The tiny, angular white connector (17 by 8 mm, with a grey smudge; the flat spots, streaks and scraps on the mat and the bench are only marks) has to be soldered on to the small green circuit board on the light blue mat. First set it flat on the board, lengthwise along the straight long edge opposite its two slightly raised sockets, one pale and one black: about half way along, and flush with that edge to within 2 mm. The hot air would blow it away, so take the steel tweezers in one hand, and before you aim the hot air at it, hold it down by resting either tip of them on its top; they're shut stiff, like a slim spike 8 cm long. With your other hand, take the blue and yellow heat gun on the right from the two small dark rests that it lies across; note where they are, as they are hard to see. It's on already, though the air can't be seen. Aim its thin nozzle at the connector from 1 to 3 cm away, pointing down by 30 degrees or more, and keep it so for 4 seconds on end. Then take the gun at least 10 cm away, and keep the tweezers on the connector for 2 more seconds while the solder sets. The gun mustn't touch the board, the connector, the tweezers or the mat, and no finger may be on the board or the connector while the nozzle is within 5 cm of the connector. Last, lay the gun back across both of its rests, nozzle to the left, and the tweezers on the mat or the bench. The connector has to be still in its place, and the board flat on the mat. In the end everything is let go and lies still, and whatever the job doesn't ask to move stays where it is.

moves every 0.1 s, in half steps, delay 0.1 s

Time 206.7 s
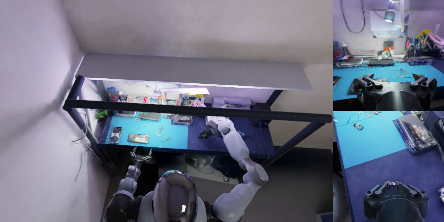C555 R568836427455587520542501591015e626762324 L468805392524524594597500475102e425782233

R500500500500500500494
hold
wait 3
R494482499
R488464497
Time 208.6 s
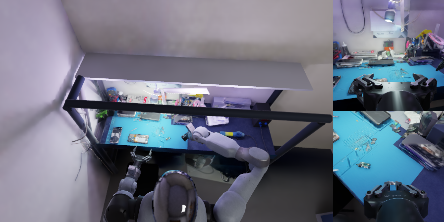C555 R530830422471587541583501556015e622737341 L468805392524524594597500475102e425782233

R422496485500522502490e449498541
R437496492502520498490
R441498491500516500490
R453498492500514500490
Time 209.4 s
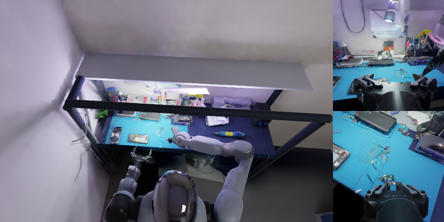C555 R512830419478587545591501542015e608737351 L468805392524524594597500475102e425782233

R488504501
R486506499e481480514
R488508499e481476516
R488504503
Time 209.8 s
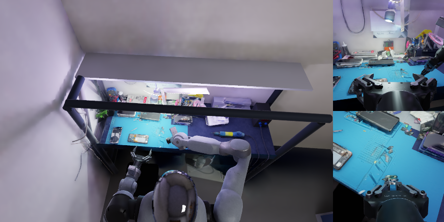C555 R509832419478587544591502542015e606736352 L468805392524524594597500475102e425782233

R494502503
hold
Re496490504
Re496490504
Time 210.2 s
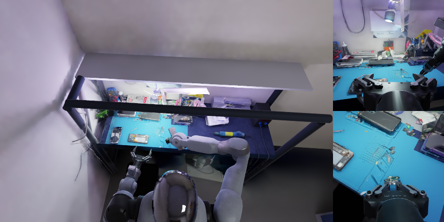C555 R509832419478587544591502542015e604734353 L468805392524524594597500475102e425782233

R500496504
R500498502
R500498502
R495500512
R494502519
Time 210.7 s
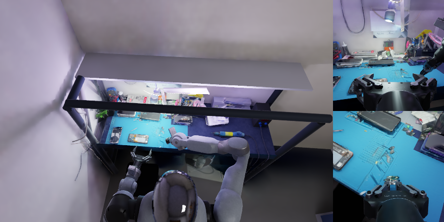C555 R508832420478587545591501542015e603734354 L468805392524524594597500475102e425782233

R495502516
R497502514
R495502514
R497504514e485484509
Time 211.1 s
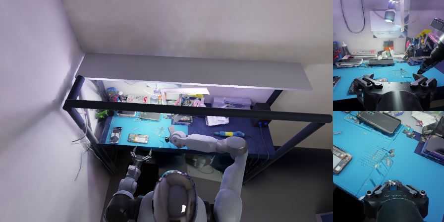C555 R507833423478587545591501542015e601733355 L468805392524524594597500475102e425782233

R497504510e487480509
R503506508
R502508504
R502508500
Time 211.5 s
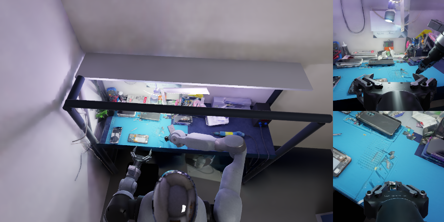C555 R507833424478587545591501542015e599732356 L468805392524524594597500475102e425782233

R500508498
R500508496
R502506498
R502506498
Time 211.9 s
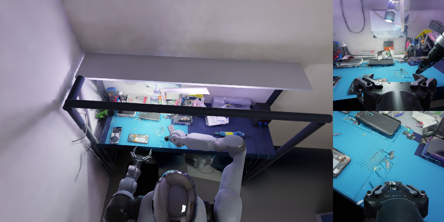C555 R507834424478587545591501542015e599732356 L468805392524524594597500475102e425782233

R502506498
R500504498
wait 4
R500500500
R502498498
R502500498
hold
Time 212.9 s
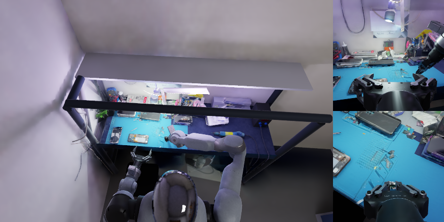C555 R507834424478587545591501542015e599732356 L468805392524524594597500475102e425782233

hold
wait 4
R500500500500500500514
R500500500500500500509
R500500500500500500506
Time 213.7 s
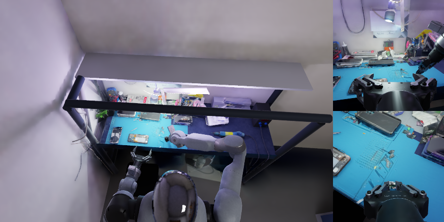C555 R507834424478587545591501542023e599732356 L468805392524524594597500475102e425782233

hold
hold
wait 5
R504488500 L486512523494508503484
R506476499 L472524547490516505484
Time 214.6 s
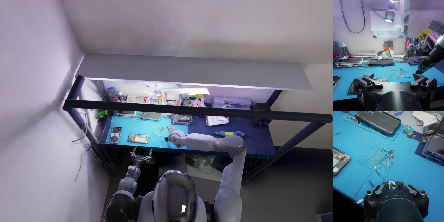C555 R508834423478587544591501542023e600731356 L467807394528527592596500470094e421783237

R506464503 L457528562491518509488
R502474504 L473522537493510507500
R524482502502494500500 L471522537493510507483
R548486500504488498500 L472528547488516505484
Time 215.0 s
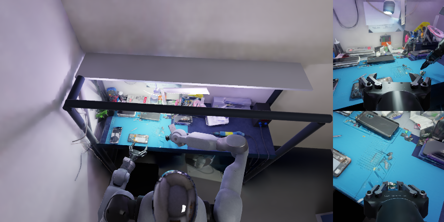C555 R509830423477587544590501544023e603728355 L463811401536533587592501461082e413785248

R564486502504486496500e545456482 L453530562489516509488
R536492499502492498500e519460492 L471520537492508505500
R542490502504492498506 L471522537492510505483e455484556
R556490499504486498506 L474530545488518505484e441474578
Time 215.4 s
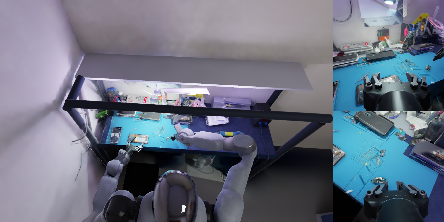C555 R520827423474586545585498552026e612722351 L457815412545541580587502450062e403784263

R580492501504486496500 L453532562489516509489
R548494500502492496500 L471526535490508505500
R546494500502492496500e519464486 L469526535490510505483
R554490499504486498500e526456480 L474530545488518505483
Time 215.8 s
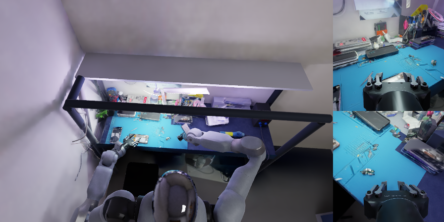C555 R529827423472586544581496558029e618717346 L453820419550547572582501442051e396780276

R581488505504486496500 L452530565489516509488
R550492501502492498500 L469524537492508505500e475472558
R546492502502492498507 L469524535492508505483e481472558
R556490497504486498507 L472530543489516507483
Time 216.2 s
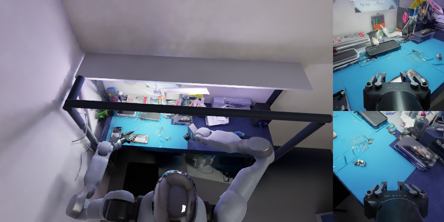C555 R541825423470585543575494565031e623711342 L448825427556554563575500434035e391775291

R581490503504486496505e531466467 L455528560489516509488
R548494502502492498500e513472485 L465520537492508505500
R549492506504494498500 L472522527
R558490501504488498500 L478526528
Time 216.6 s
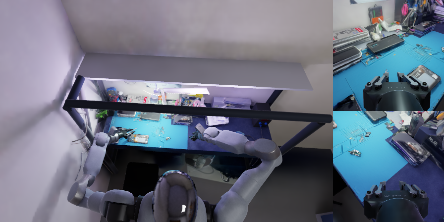C555 R552824423468585542569491571035e628707337 L442828436558559557570500429023e391773304

R581490503504486496500 L475526538
R551490505504492498500 L482518524
R551492507504494498507 L491508507
R558492503504486496507
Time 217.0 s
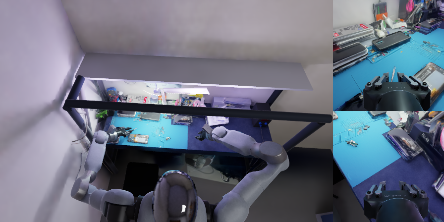C555 R563823422465584541563488577037e632705332 L438831441558559557570500429023e393773308

R581490507504488496505
R551492507502494498500
R551492507504492498500
R559490505504484498500e520506474
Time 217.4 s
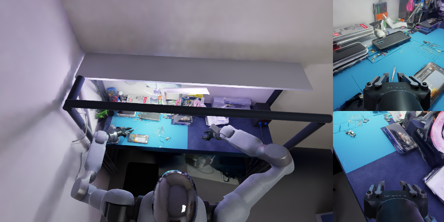C555 R576821422463584539553485583042e636704327 L438831441558559557570500429023e393773308

R583492509506486495500e523510470
R551494509504494498500
R549498504502492496509
R560494503504484496509
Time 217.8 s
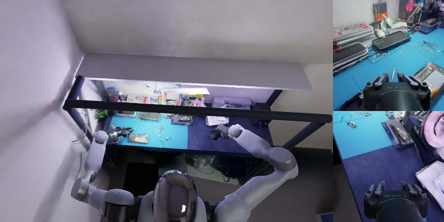C555 R585821422462584538546482587044e638704324 L438831441558559557570500429023e393773308

R581492509506484495506
R555494509504492498500
R553494509504492496505e507512491
R561496505504484496505
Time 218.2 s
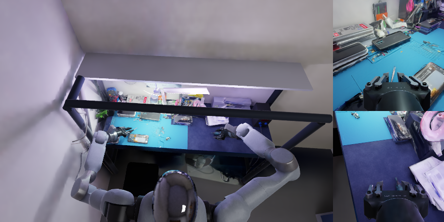C555 R597820423460584536536479591051e639705322 L438831441558559557570500429023e393773308

R579496509506484495500
R553498509504492498500
R553498507502492498505
R560498503504484496505
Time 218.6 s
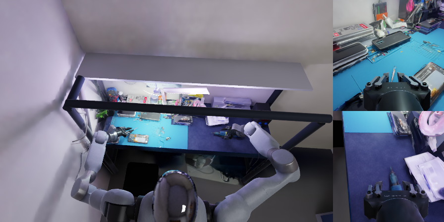C555 R608819423457584534527476593056e640707322 L438831441558559557570500429023e393773308

R581498509505484493500
R551500505502490496500e500520504
R551502507504490496505e499524506
R551498509506486497500
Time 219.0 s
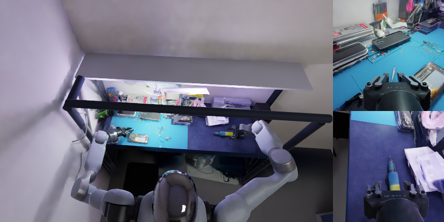C555 R621819424456584532514472595061e639711324 L438831441558559557570500429023e393773308

R563502506504488496500
R549500508502490496500
R527498508
R521504506
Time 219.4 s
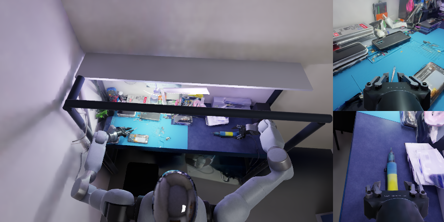C555 R629819425456585530508471595063e638715326 L438831441558559557570500429023e393773308

R516508503e502522500
R520510502e502524498
R516504505
R516504503
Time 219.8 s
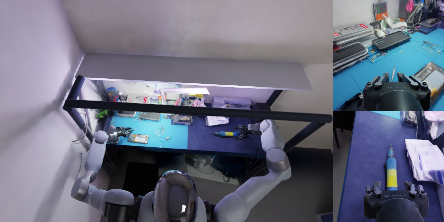C555 R633820425456585530508471595063e638718326 L438831441558559557570500429023e393773308

R512506503
R512506503
R512506503
R508502503
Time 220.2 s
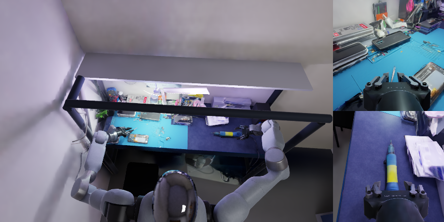C555 R635822425456585530508471595063e637720327 L438831441558559557570500429023e393773308

Re504508496
Re504506496
hold
hold
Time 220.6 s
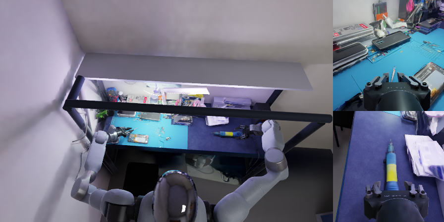C555 R635822425456585530508471595063e637721327 L438831441558559557570500429023e393773308

hold
hold
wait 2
L504502504
L509506507
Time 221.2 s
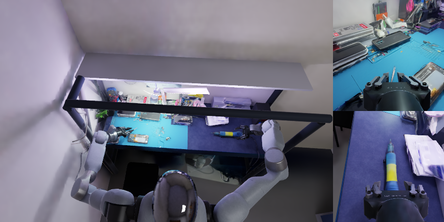C555 R635822425456584530508471595063e637721327 L439832441558559557570500429023e393773308

L507504505
L505504506
L507504507
L507502507
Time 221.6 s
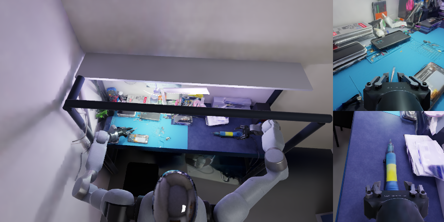C555 R635822425456585530508471595063e637721327 L441833441558559556570499429023e395774309

L503504506
L500508504
L500508502
L498504502
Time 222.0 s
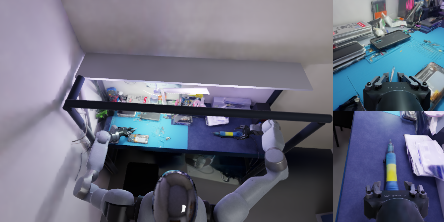C555 R635822425456585530508471595063e637721327 L441835442558559556570499429023e395775310

L498502504
L500504504
L500504502
L498504500
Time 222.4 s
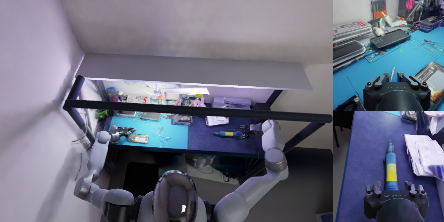C555 R635822425456585530508471595063e637721327 L441835442558558557570500429023e396775310

L498506500
L498508500
L500500500
hold
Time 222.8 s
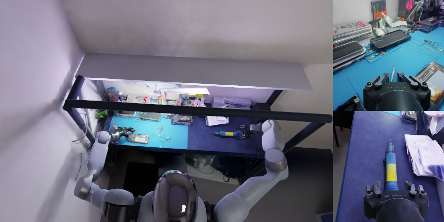C555 R635822425456585530508471595063e637721327 L441835443558558557570500429023e396775310

hold
hold
hold
hold
